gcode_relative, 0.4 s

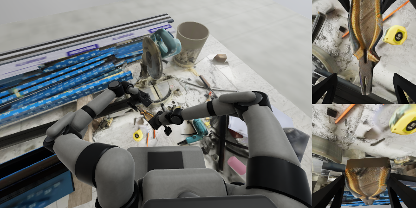R 350 65 197, 35 38 -86, -71 70 2, 56. L 423 145 252, -20 -21 -96, -75 66 1, 75. Camera 57 79 946, 48 -4 -88, -2 -100 3

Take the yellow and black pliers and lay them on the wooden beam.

T1 G91 G1 X0.3 Y0.0 Z-0.1 A0.0 B0.0 C0.0 S15.4
T2 G91 G1 X-9.2 Y-5.5 Z-26.2 A0.2 B0.5 C0.6 S76.5
